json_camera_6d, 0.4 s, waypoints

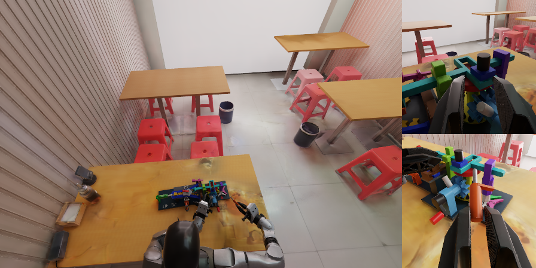R 201 384 934, -68 -39 62, 71 -53 46, 11. L 46 349 973, 38 -69 62, 92 28 -25, 25. Camera 1085, -3 -67 -74
{"right": {"position": [0.201, 0.384, 0.934], "rotation": [-0.151, -0.755, -0.638, 0.714, -0.530, 0.458], "gripper": 0.011}, "left": {"position": [0.046, 0.349, 0.973], "rotation": [0.002, -0.668, -0.744, 0.925, 0.284, -0.253], "gripper": 0.025}}

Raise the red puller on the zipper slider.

{"right": {"position": [0.155, 0.390, 0.926], "rotation": [-0.152, -0.798, -0.584, 0.815, -0.435, 0.382], "gripper": 0.000}, "left": {"position": [-0.020, 0.329, 0.970], "rotation": [0.300, -0.758, -0.580, 0.724, 0.577, -0.378], "gripper": 0.024}}
